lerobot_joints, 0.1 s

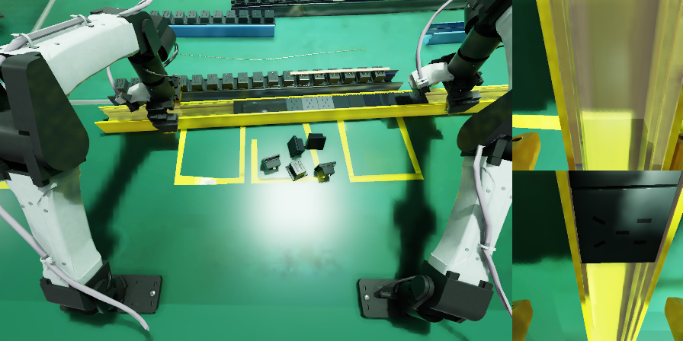R joints -15 152 153 -88 13 -109, 484 -481 72, 0 -22 -97, 100 6 -2, 88. L joints -10 132 111 -71 1 -103, 431 236 42, -4 0 -100, 100 6 -4, 79. Camera 55 3 552, 39 1 -92, 2 -100 -1
{"right_j1.pos": -15.3, "right_j2.pos": 152.2, "right_j3.pos": 153.4, "right_j4.pos": -88.1, "right_j5.pos": 12.9, "right_j6.pos": -109.4, "right_grip.pos": 94, "left_j1.pos": -9.5, "left_j2.pos": 131.9, "left_j3.pos": 110.7, "left_j4.pos": -71.2, "left_j5.pos": 1.0, "left_j6.pos": -102.7, "left_grip.pos": 84}

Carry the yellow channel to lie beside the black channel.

{"right_j1.pos": -16.0, "right_j2.pos": 145.9, "right_j3.pos": 149.3, "right_j4.pos": -87.1, "right_j5.pos": 11.4, "right_j6.pos": -110.5, "right_grip.pos": 94, "left_j1.pos": -9.9, "left_j2.pos": 124.0, "left_j3.pos": 111.7, "left_j4.pos": -75.6, "left_j5.pos": 0.2, "left_j6.pos": -103.5, "left_grip.pos": 84}
